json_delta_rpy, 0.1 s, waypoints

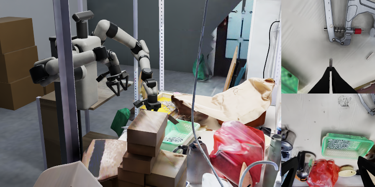R 305 -197 286, 31 -1 -95, 1 100 -1, 90. L 397 25 69, 3 -2 -100, -68 74 -3, 3. Camera 913 -1593 828, -32 88 -34, 94 34 0

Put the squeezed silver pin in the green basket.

{"right": {"grip": 0.99}, "left": {"position": {"x": 27.2, "y": -15.7, "z": 13.4}, "rotation": {"roll": -0.5, "pitch": -0.4, "yaw": 4.1}, "grip": 0.02}}
